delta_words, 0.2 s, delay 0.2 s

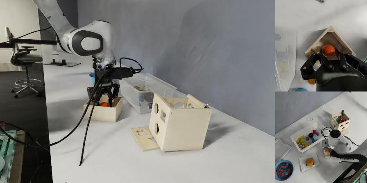R -127 322 752, 0 100 0, -80 0 -60, 56. Camera 356, 2 31 95, 100 -5 0

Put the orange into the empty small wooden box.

R up 19 open 10
